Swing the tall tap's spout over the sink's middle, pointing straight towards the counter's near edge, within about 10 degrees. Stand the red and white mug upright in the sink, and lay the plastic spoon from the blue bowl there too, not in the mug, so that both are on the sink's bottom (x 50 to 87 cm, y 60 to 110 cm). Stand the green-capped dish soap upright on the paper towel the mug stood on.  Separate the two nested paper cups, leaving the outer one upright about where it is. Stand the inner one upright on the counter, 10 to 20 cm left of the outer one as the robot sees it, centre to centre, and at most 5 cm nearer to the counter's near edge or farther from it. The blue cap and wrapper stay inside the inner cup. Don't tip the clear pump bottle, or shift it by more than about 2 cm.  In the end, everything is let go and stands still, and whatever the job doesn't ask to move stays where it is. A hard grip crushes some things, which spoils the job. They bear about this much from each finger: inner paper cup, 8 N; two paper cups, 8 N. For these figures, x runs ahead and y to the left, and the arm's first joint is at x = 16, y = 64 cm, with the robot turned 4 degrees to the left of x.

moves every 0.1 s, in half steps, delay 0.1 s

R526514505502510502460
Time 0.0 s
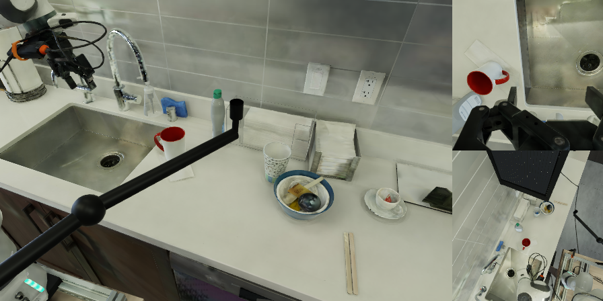C541 R390612448523597501412521543084e353532330

R552528509502518506460
R576540514504526508461
R588548520504532510470
R590550524504534510478
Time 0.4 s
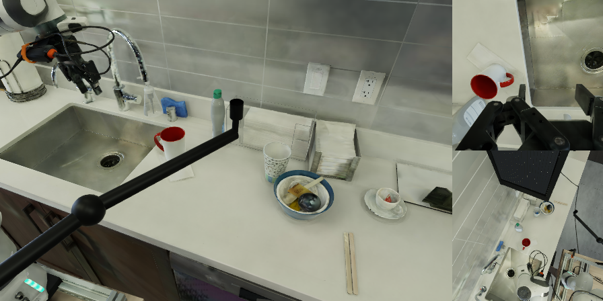C541 R397615448521598499415519550058e355532332

R585548528506534512487
R583544532506534512500
R583540532506534512500
R585540532506536512500
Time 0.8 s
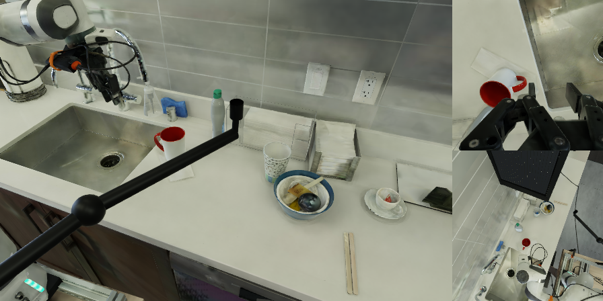C541 R410624449516599497423514563041e359532340

R585540534508536512500
R585542534508536512500
R587542534506536512500
R587542534506536510500
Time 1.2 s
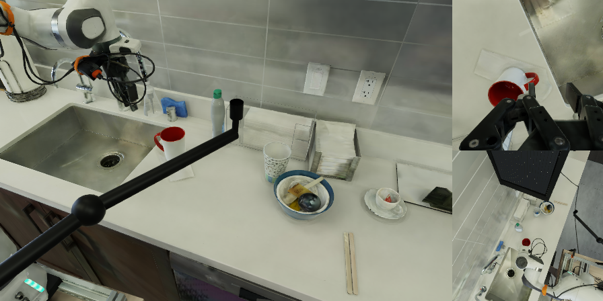C541 R422630451511599497434509575041e365533348

R587542534506536510500
R563530529506526508500
R557526529506524508500
R553522527506522508500
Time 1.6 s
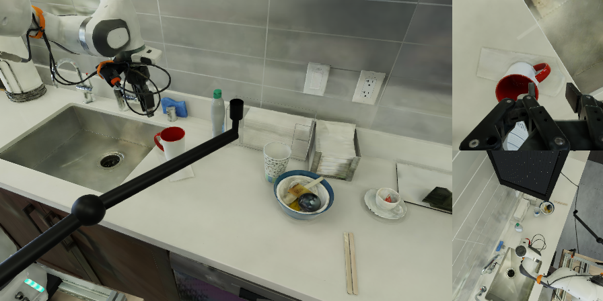C541 R434637453506600497446506584041e371535355

R553520527506522506500
R542514523504516506500
R538514521504516504500
R532510521504514504500
